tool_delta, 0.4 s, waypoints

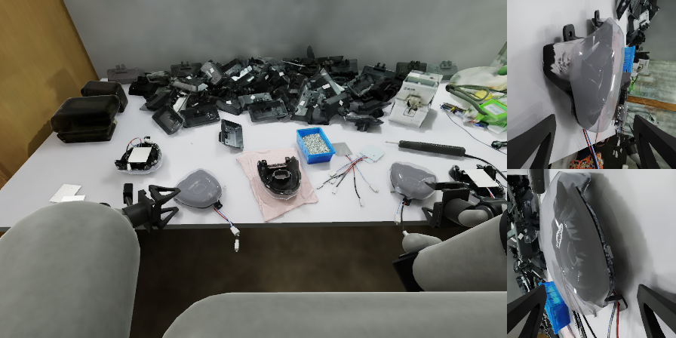R 502 565 448, -7 52 85, 4 86 -52, 76. L -219 564 432, 67 32 67, 23 -95 22, 66. Base. Camera 612, 0 71 70, 100 0 0

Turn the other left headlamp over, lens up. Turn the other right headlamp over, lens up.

R494475502506500477501 L505512495500507520501
